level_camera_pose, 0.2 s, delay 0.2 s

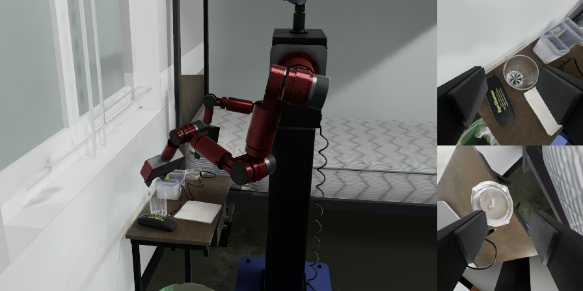R -82 823 2107, -16 97 -16, 67 22 71, 48. L -242 735 1636, -36 79 49, 73 -8 68, 55. Camera 913, 0 34 94, 100 0 0
R480706777484597484567522571048 L440684659464579549573492568055

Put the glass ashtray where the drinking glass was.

done
